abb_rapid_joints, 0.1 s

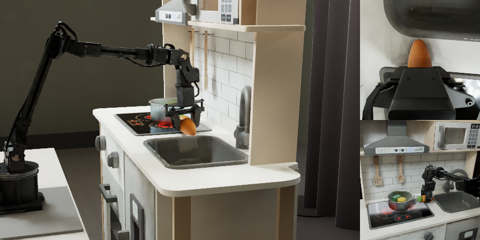R joints 2 22 -15 2 78 92, 400 20 24, 8 5 -100, -100 1 -8, 36. Camera -89 -1240 305, 35 92 -20, 94 -35 0
MoveAbsJ [1.9,21.9,-15.3,2.3,78.4,91.5], vmax, fine, tool0;
g_MoveTo 36.0;

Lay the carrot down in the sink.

MoveAbsJ [1.6,21.4,-16.5,2.3,80.1,91.2], vmax, fine, tool0;
g_MoveTo 0.0;
